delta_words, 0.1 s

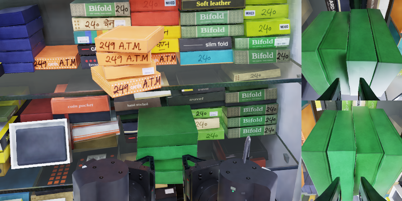R 60 353 511, -30 1 95, 1 100 0, 22. L -18 356 514, 32 4 95, 2 -100 4, 21. Camera 422, -1 39 92, 100 3 0

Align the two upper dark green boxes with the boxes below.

R right 1 down 5 away 9 tipaway 1 cw 1 tipleft 1 open 1 L left 5 down 2 away 12 tipaway 1 ccw 1 tipright 1 open 1
